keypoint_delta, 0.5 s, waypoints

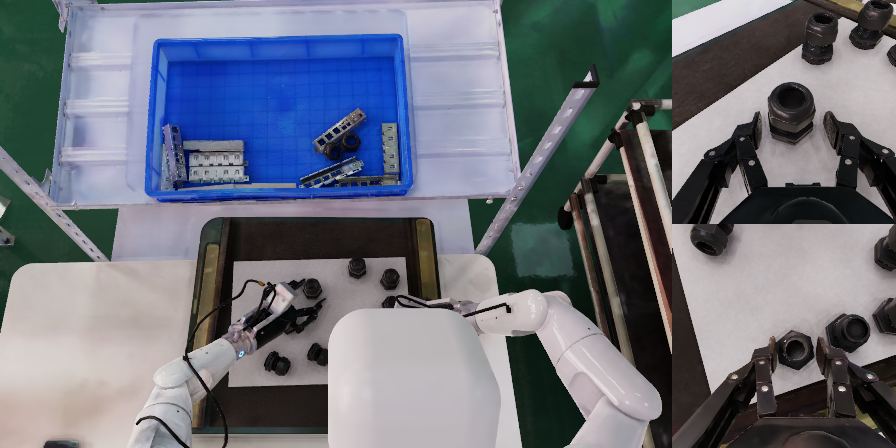R 136 1351 353, -51 85 14, 28 1 96, 37. L -51 1383 449, 59 52 62, 73 0 -68, 61. Camera 1441, 0 91 41, 100 0 0

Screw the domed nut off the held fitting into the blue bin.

R497451504494499482508501517 L500500502456499542544499459
